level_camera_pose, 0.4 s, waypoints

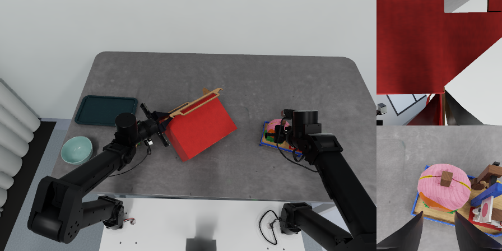R 342 717 415, 7 78 63, 100 -2 -9, 32. L -61 673 463, 77 16 61, -53 -37 76, 2. Camera 872, -1 85 53, 100 1 0
R585679354507578563600498491032 L485668366577516561447463576002

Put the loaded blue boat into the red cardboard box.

R596677355513585551598498478036 L484667367576514563446462575000
